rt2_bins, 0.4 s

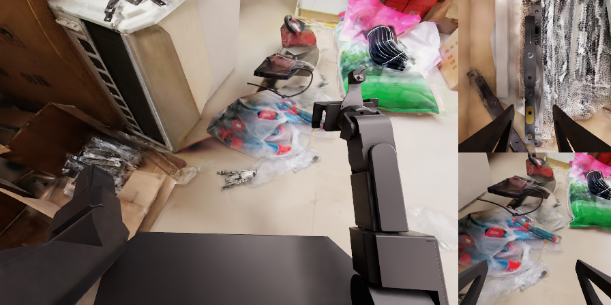R 611 -266 384, 84 -8 -53, -1 -99 13, 99. L 471 489 67, 12 36 -92, 95 -33 0, 44. Base. Camera 220 23 794, 51 -1 -86, 2 -100 2

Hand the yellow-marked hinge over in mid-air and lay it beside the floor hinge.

0 128 128 128 128 128 128 3 127 129 124 129 128 128 142 128 128 128
